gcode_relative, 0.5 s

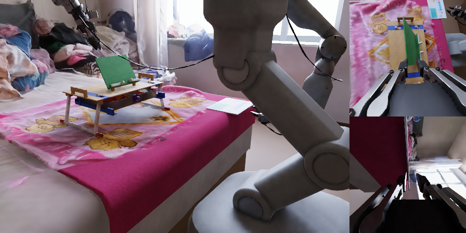R 104 -406 10, 94 -34 2, -3 -3 100, 29. L 615 171 344, -8 -45 -89, -100 0 9, 21. Camera -461 948 466, 59 -73 -33, -78 -63 0

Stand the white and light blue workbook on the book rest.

T1 G91 G1 X-2.6 Y-4.1 Z-8.2 A-1.2 B1.6 C-0.1 S30.3
T2 G91 G1 X0.0 Y0.0 Z0.0 A0.0 B0.0 C0.0 S21.7
